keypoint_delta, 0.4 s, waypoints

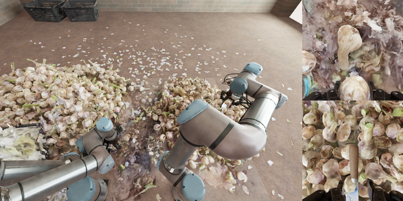R 533 727 554, 0 100 -1, -83 0 56, 45. L -233 917 332, 0 100 0, 63 0 -77, 52. Camera 964, 1 78 63, 100 -1 0

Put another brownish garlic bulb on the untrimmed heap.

R500500500496500502504500497 L421357541475501549539497494
